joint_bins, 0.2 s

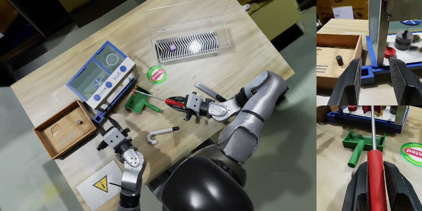R joints -15 -82 85 -24 37 -47 -39, 205 -146 55, 87 41 -27, 42 -91 0, 17. L joints -24 30 -37 -33 -46 33 53, 327 50 99, 96 -13 -25, -14 -99 -2, 30. Camera 149 -13 835, 10 -12 -99, -76 -65 0

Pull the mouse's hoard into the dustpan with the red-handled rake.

128 128 128 129 129 128 129 0 125 119 127 133 127 131 138 99
